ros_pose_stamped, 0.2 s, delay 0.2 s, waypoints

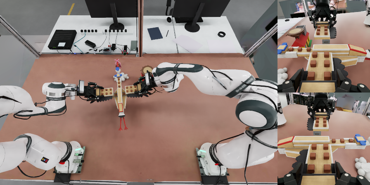R 439 35 234, -5 86 -51, 99 13 11, 71. L 406 293 230, 16 -88 -44, -99 -13 -11, 71. Camera 1 -1 1046, 44 1 -90, 1 -100 -1
right_pose: {position: {x: 0.4391, y: 0.0350, z: 0.2336}, orientation: {x: -0.555, y: -0.670, z: -0.359, w: 0.337}}
right_gripper: {position: 0.0708}
left_pose: {position: {x: 0.4064, y: 0.2930, z: 0.2302}, orientation: {x: 0.617, y: -0.583, z: 0.426, w: 0.313}}
left_gripper: {position: 0.0708}

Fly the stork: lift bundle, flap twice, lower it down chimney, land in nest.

right_pose: {position: {x: 0.4349, y: 0.0131, z: 0.2879}, orientation: {x: -0.580, y: -0.691, z: -0.319, w: 0.290}}
right_gripper: {position: 0.0311}
left_pose: {position: {x: 0.4022, y: 0.2635, z: 0.2877}, orientation: {x: 0.653, y: -0.603, z: 0.377, w: 0.261}}
left_gripper: {position: 0.0310}
